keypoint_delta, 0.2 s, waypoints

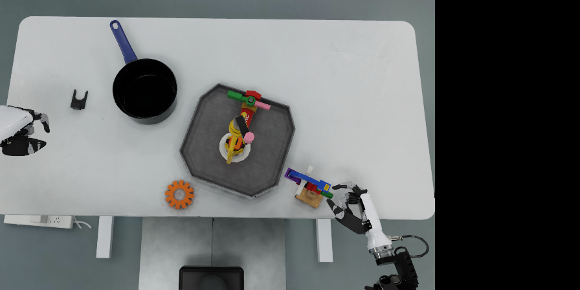R 280 944 111, -87 -16 47, 47 4 88, 28, tips -54 113 196, -55 178 187, -64 128 153, -84 130 144, -104 131 134. L -389 842 229, 64 76 -12, 20 -1 98, 21, tips 38 129 191, 45 180 195, 56 131 159, 76 135 150, 96 137 141. Camera 993, 0 97 24, 100 0 0

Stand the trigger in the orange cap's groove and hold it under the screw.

R500499501498500495502501503t500502500i500499500 L498502498501500506500500496t500500500i500500500
